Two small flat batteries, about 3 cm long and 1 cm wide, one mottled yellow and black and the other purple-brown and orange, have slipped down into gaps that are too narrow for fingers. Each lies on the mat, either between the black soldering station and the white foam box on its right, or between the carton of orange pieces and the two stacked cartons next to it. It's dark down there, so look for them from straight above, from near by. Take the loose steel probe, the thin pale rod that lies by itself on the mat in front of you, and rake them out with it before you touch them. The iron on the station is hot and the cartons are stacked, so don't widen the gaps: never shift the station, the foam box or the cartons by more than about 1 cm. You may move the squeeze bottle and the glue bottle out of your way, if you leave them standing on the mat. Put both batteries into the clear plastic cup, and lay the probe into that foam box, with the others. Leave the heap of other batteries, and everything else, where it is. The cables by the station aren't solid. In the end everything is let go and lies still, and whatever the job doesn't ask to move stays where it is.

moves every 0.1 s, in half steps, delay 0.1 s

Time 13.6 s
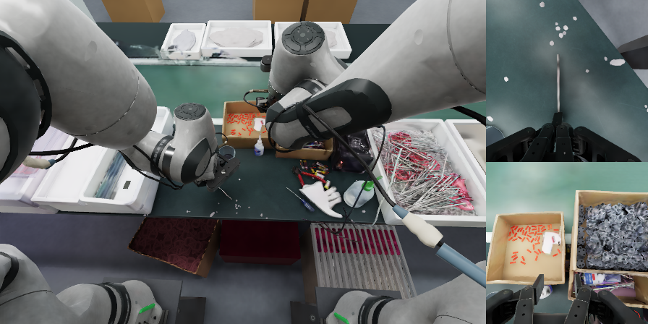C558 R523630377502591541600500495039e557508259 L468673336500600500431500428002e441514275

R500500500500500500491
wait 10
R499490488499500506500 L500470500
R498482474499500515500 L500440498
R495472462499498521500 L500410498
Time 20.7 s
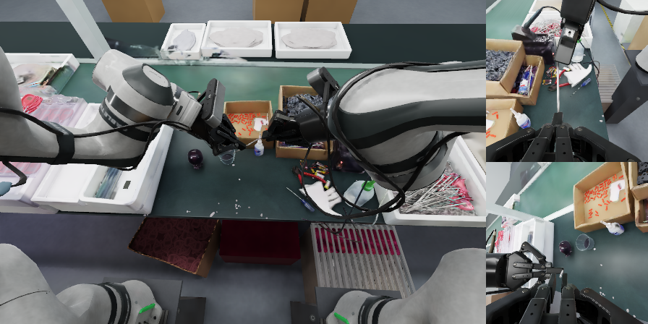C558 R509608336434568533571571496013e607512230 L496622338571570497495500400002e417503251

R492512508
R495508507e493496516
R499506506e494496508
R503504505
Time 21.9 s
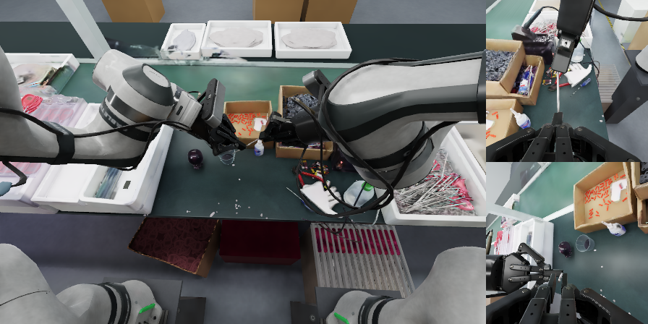C558 R508609337434567533571571497011e606512233 L496622338571570497495500400002e417503251

R502500500500500500489
hold
hold
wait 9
L498500500500500500523
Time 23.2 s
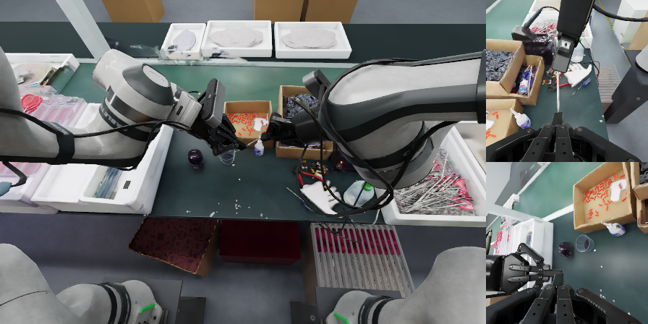C558 R508609337434568533571571496003e606512233 L496622338571570497495500400003e417503251

L498500500500500500523
L498500500500500500520
L498500500500500500510
hold
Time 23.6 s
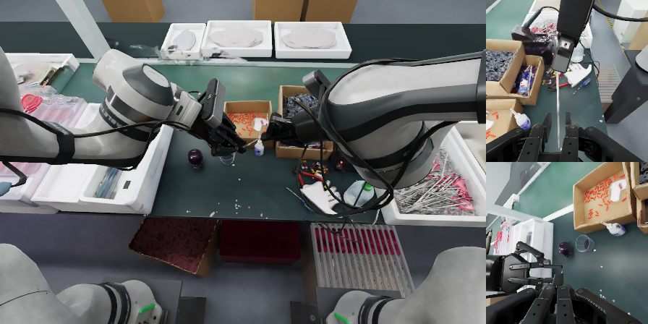C558 R508609337434568533571571496003e606512233 L496622338571570497495500400025e417503250

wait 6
R521500512497506497497 L487488499
R545500525494514493497 L473474500
R546502547487528489497 L461462501
R535508564480538484497 L454454496
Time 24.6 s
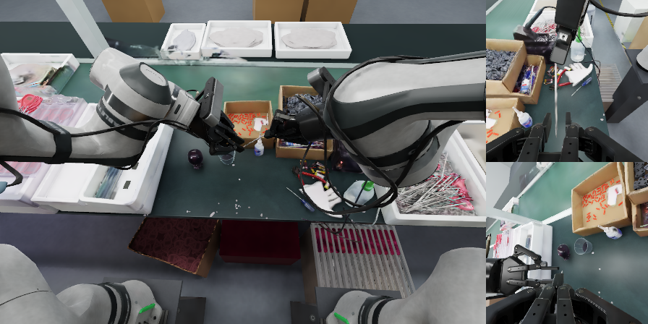C558 R513608339436568536571570493003e603510230 L493620339570571498496502400025e416503249

R517516576477544479497 L451454491
R505524585474546475497 L448458487494498499500
R502532590471548474497 L442468487494494501500
R503536594471550474497 L439474485493492504500
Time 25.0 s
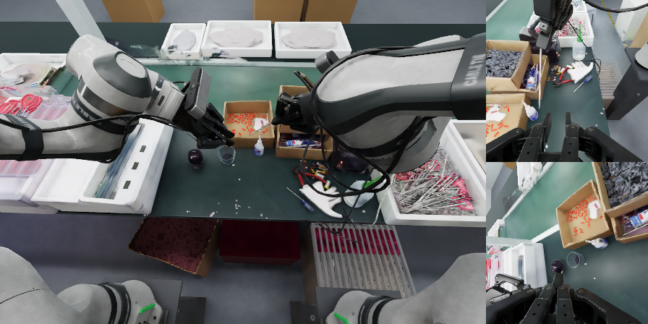C558 R516605349451576542572563472003e590506229 L486615340570572500497502400025e412503244

R505534595472550476497 L439482485493490504500
R505532595473552480497 L439486483493488504500
R505528595473552481497 L439490483493488506500
R503526596473552481497 L437490486493488506500
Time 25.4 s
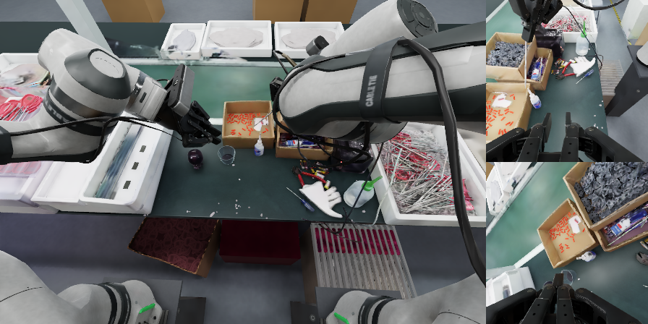C558 R518607361471585543570550449003e573503235 L477613339568574503503501400025e408503238

R501522596474552483497 L436490488495488505500
R498520597476552483497 L436492490495486505500
R496520597476552483497 L436492490495486505500
R491520596476552483497 L436494490495486505500
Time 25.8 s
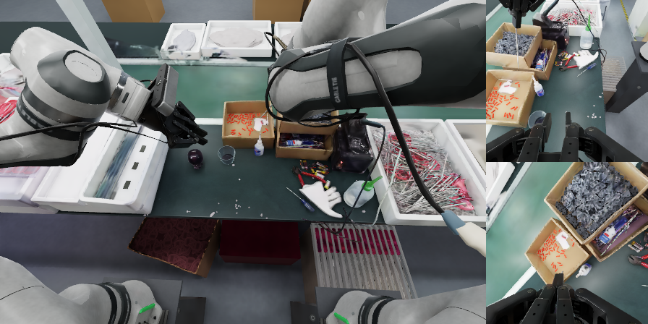C558 R521607374492592537557535426003e565504247 L467613339565576507509501400025e405504232

R490520599478550483497 L436494490495486505500
R488520599478550483497 L436494490495486505500
R488522599478550483497 L438492490495486505500
R485524596478550483497 L439492491495486505500
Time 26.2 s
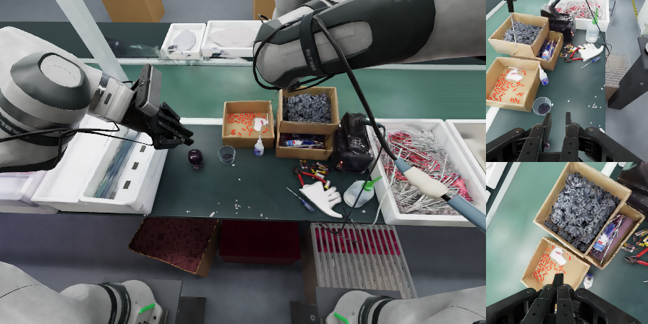C558 R524607384506596529542524412003e560508259 L459612339562578510515501401025e404505227

R480526591480550482497 L439492491495486505500
R479528587479550480497 L438494490495486505500
R477532579479550480497 L438494490495486505500
R476532575481548478497 L438494490495486505500
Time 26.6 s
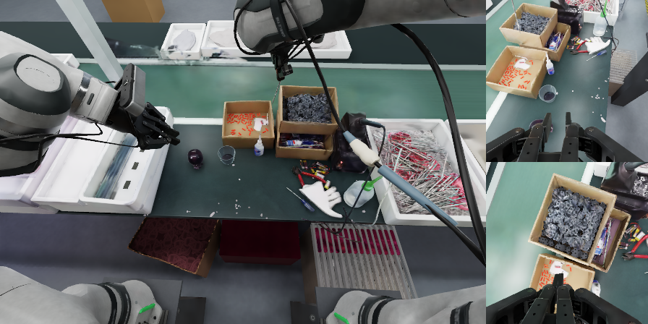C558 R526608395521597513518509402003e553517275 L448612339557580515523502403025e404506222

R474546565484538483497 L450494489495488503500
R469556554489528486497e450598597 L462494488494492501500
R469560542491520490497 L475494489494494499500
R470556531494514493497 L481496490494496499500
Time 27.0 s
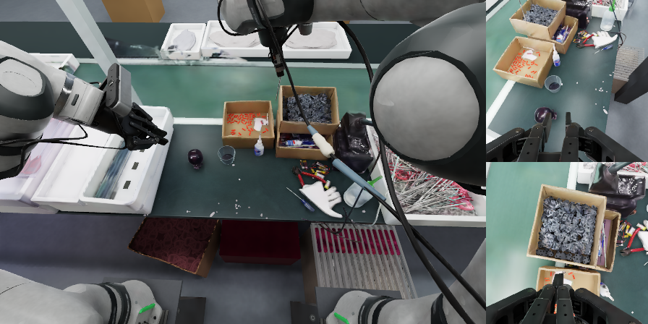C558 R526611401529596505505503400003e548526285 L443611339555581518527503404025e404507219

R473548525495512495497 L485496489494496499500
R473542518495510497497 L485498489494498499500
R474538514495508497497 L487498489494498499500
R472538513496508499497 L487498489494498499500
